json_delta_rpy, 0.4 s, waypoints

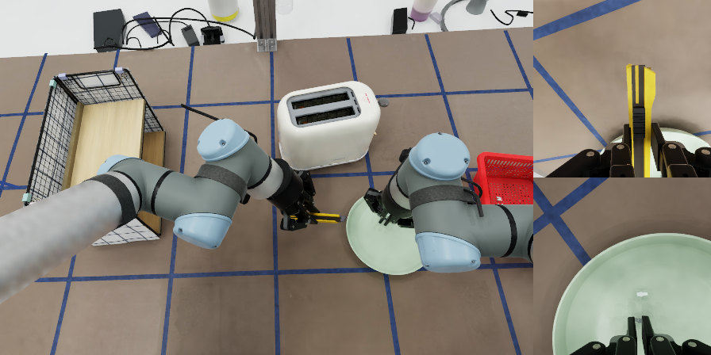R 418 -253 35, 0 1 -100, -56 -83 -1, 9. L 415 -85 85, -16 -48 -87, 95 -31 0, 20. Camera 173 -23 799, 43 4 -90, -2 -100 -6

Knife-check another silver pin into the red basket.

{"right": {"position": {"x": -30.7, "y": 88.2, "z": 102.7}, "rotation": {"roll": 0.0, "pitch": 0.0, "yaw": 22.3}, "grip": 0.00}, "left": {"position": {"x": 0.2, "y": -0.1, "z": 0.0}, "grip": 0.00}}
